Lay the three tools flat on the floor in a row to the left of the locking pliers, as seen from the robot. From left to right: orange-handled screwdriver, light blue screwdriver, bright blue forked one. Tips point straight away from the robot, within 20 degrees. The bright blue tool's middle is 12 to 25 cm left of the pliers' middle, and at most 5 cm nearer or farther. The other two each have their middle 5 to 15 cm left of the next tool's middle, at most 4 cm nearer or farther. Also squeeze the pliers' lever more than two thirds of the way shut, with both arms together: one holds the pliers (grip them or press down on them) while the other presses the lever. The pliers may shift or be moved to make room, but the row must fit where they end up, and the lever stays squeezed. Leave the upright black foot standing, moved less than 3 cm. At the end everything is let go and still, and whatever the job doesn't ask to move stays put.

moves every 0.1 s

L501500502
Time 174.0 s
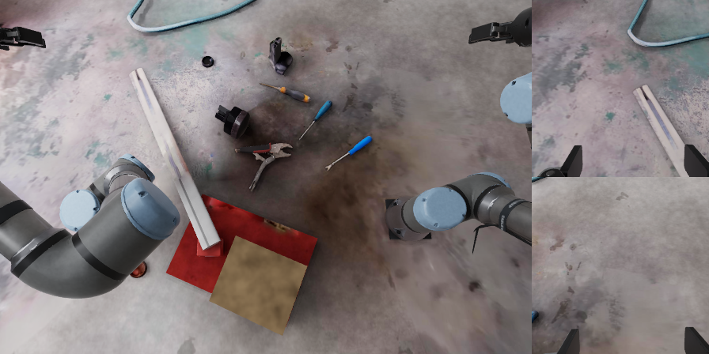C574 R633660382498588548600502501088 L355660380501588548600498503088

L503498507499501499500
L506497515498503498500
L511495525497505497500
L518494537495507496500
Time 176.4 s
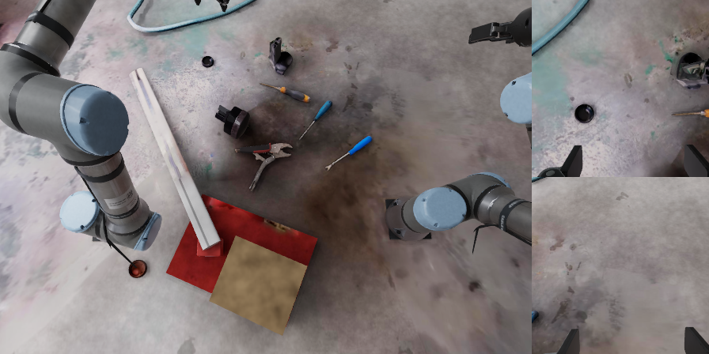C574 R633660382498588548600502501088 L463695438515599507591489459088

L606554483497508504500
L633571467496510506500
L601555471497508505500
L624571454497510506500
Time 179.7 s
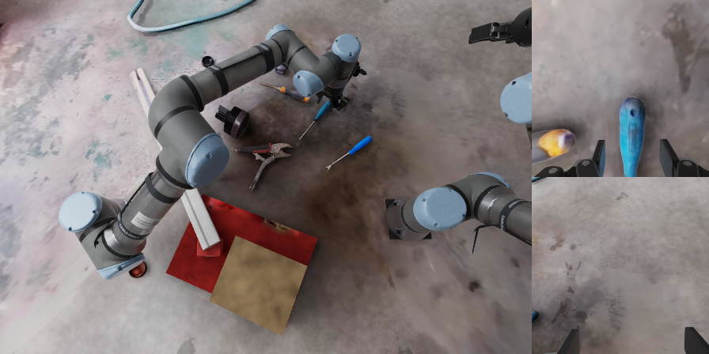C574 R633660382498588548600502501088 L553756389500600500578500437051

L500522499
L500520499
L500518499
L499515499
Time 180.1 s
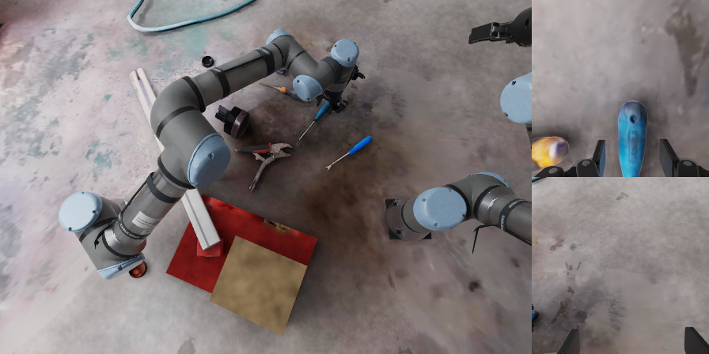C574 R633660382498588548600502501088 L553761389500600500578500437051

L499512499
L499508499500500500460
L499505499500500500460
L499503499500500500460
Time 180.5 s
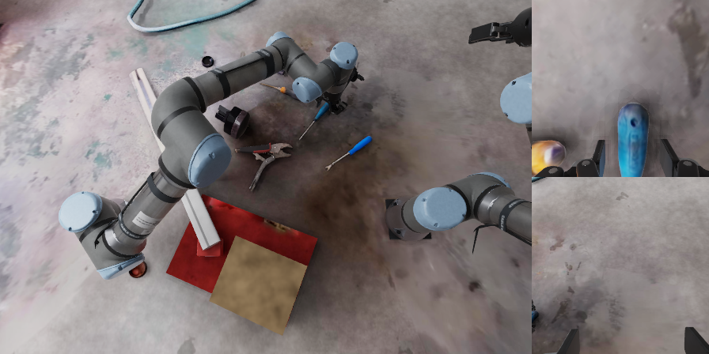C574 R633660382498588548600502501088 L553763389500600500578500437044

hold
L500501499500500500463
L500500500500500500475
L500492499499500500475
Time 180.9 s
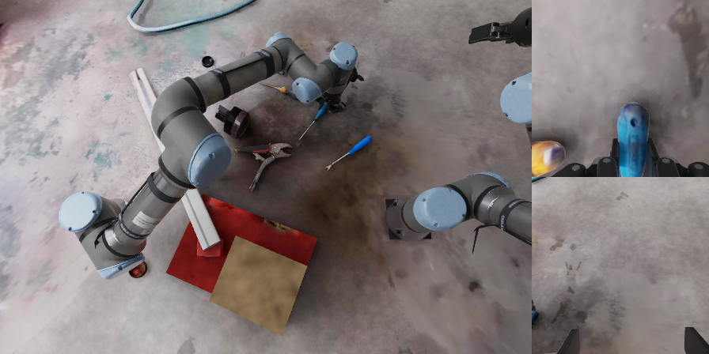C574 R633660382498588548600502501088 L553763389500600500578500437026

L500485499499500500475
L500464499
L500443500
L501426501
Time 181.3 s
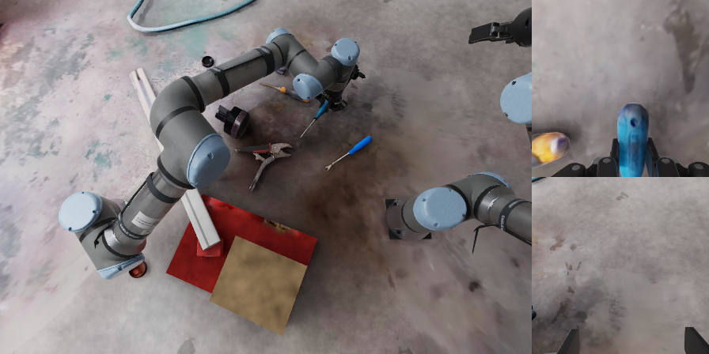C574 R633660382498588548600502501088 L553757389499600499578500437025

L500417501
L500433501500524500490
L500452501500547500490
L500470501500569500490
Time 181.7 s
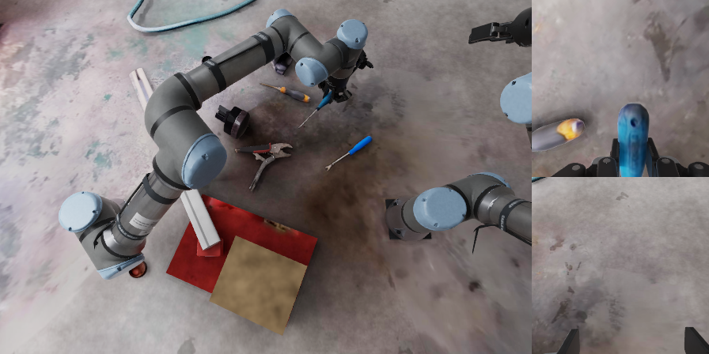C574 R633660382498588548600502501088 L553743389499600499571500430026

L500483501500584499490
L500490501500591499490
L500493501500595499490
L500494501500599499490
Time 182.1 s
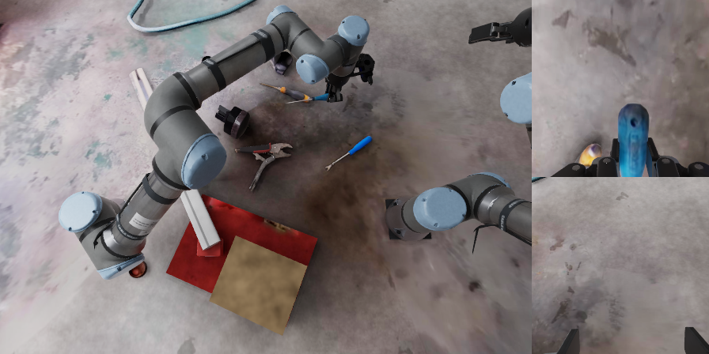C574 R633660382498588548600502501088 L553740389499600499504499400026

L500495501500602499490
L500495501500581499490
L500496501500561499490
L500496501501541499490
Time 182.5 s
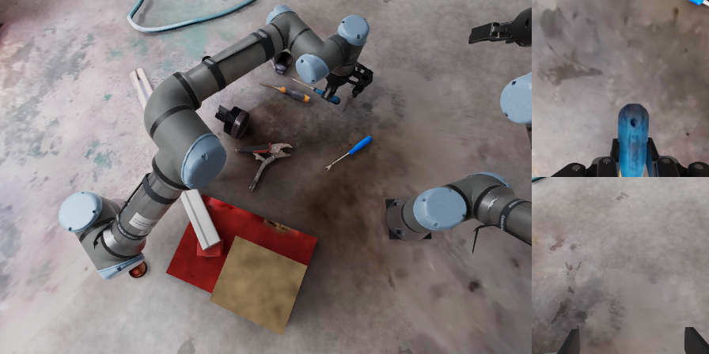C574 R633660382498588548600502501088 L553740389499600499443499418025

L500496501501523499490
L500496501500511500490
L499496501500505500490
L499496500
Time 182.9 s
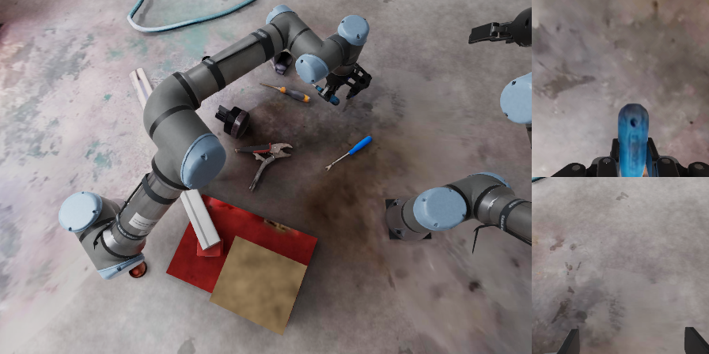C574 R633660382498588548600502501088 L553739389500600500432499427025

L500497500
hold
hold
hold
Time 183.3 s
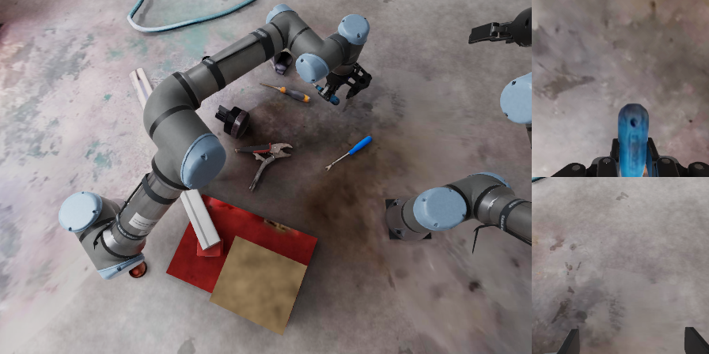C574 R633660382498588548600502501088 L553739389500600500431499428025

hold
hold
L496497503500501500490
L485490511500505500490
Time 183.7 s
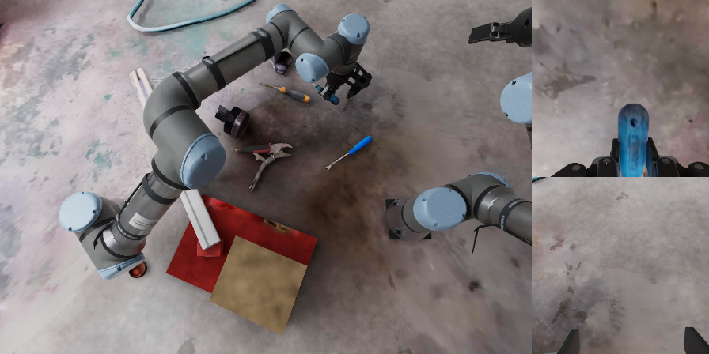C574 R633660382498588548600502501088 L553738389500600500431500427025

L468480521500510500490
L449471530500516500490
L432462537500521500490
L419457540500525500490
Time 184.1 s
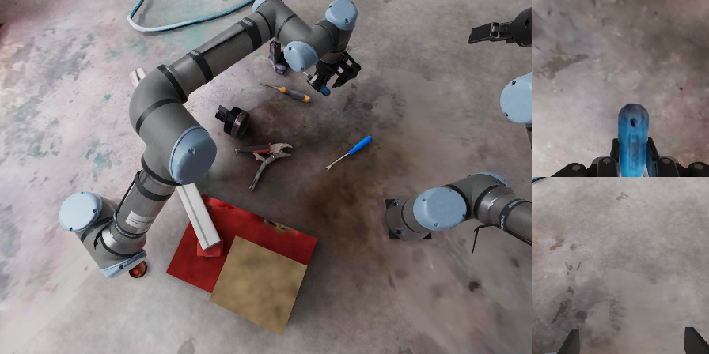C574 R633660382498588548600502501088 L543732396500600500424500435025

L412455539500526500490
L413458534500526500490
L422464527500523500490
L439473519500518500490
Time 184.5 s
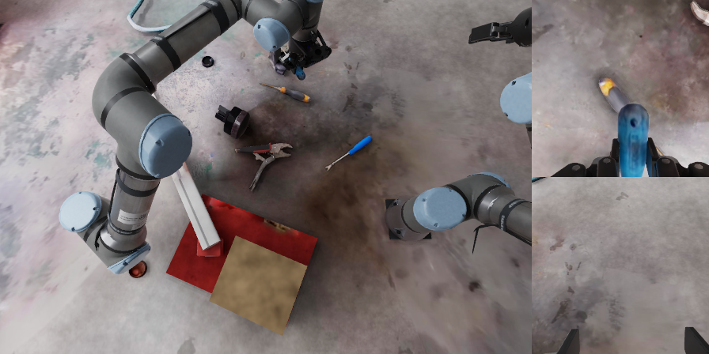C574 R633660382498588548600502501088 L523721405500600500412500453025

L459483512500512500490
L476491506500507500490
L487496503500504500490
L494499501
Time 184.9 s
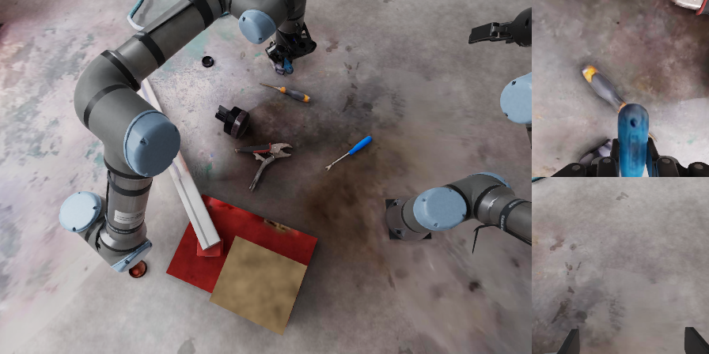C574 R633660382498588548600502501088 L515718407500600500409500459025

L497500500
hold
hold
L496505501500501500490
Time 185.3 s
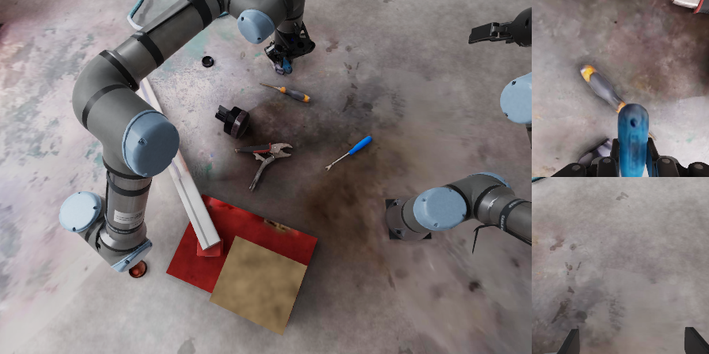C574 R633660382498588548600502501087 L514718407500600500408500460025

L485518505500505500490
L468535510500510500490
L447554512500515500490
L428571510500520500490
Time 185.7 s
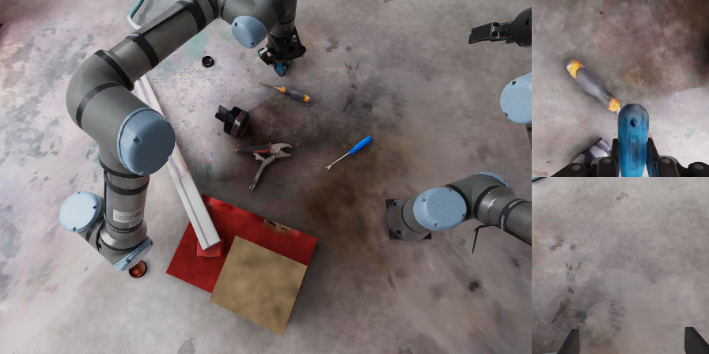C574 R633660382498588548600502501087 L508725409500600500406500467025

L412582504500524500490
L404585495500526500490
L424566492500520500490
L427560485500519500490
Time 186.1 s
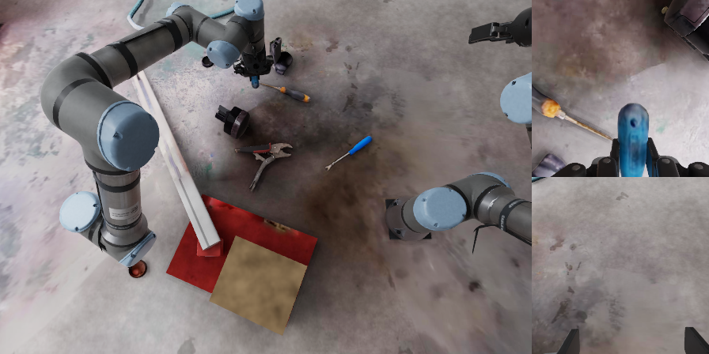C574 R633660382498588548600502501087 L487744409500600500401500486025

L436551482500516500490
L448541483500513500490
L463529487500509500490
L478518492500505500490
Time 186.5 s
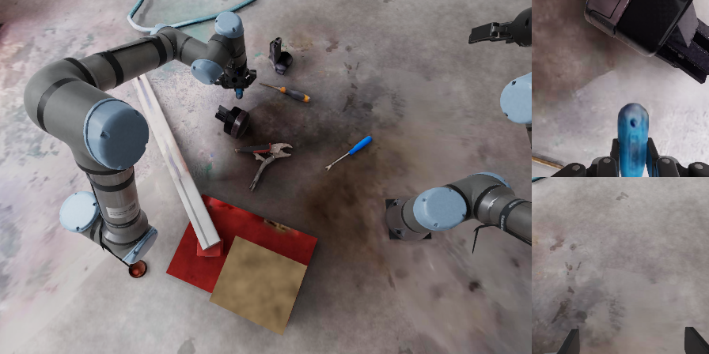C574 R633660382498588548600502501087 L474754406500600500400500498025

L489509495
L495504498
L498502499
hold
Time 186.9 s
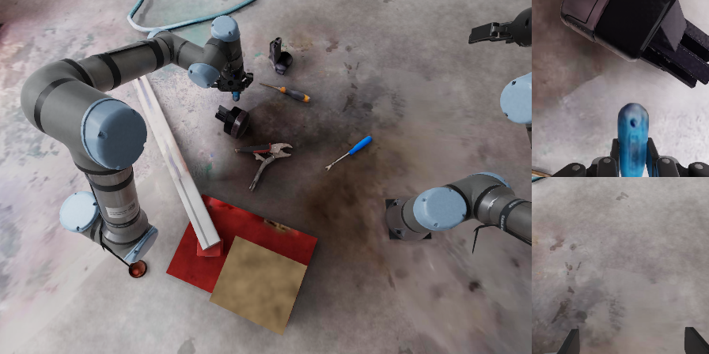C574 R633660382498588548600502501087 L472756405500600500400500499026

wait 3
L501505500
L501510499
L501515499
L501520499
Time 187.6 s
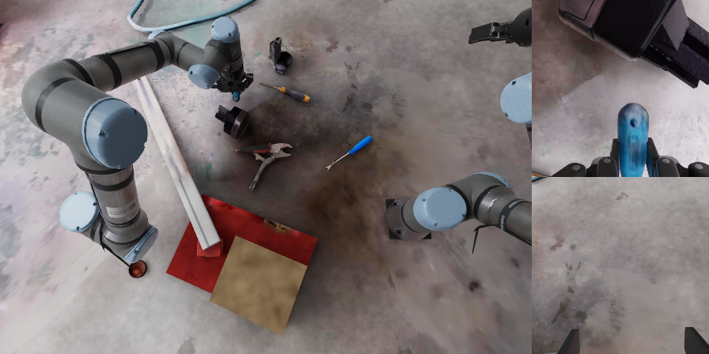C574 R633660382498588548600502501087 L472757405500600500400500499026

L501519499
L501518499
L500515499
L500512499
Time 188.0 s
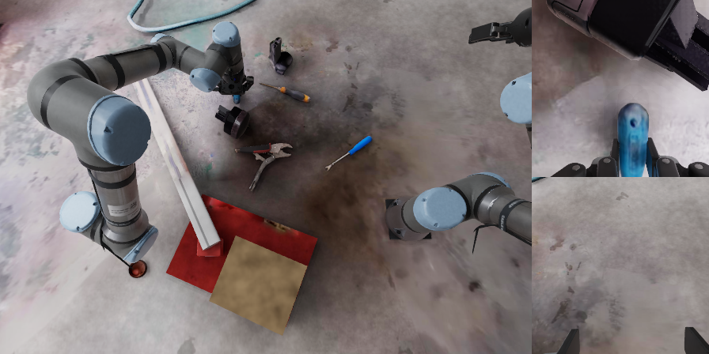C574 R633660382498588548600502501087 L472761405500600500400500499026

L500509499500501500522
L500506499500501500522
L500504499499501500522
L500503499499500500522
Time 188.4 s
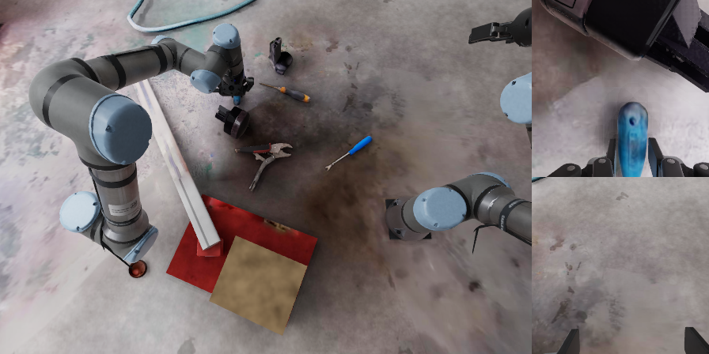C574 R633660382498588548600502501087 L472763405500600500400500499039

L500494499499500500515
L500486499
L500471500
L501457501
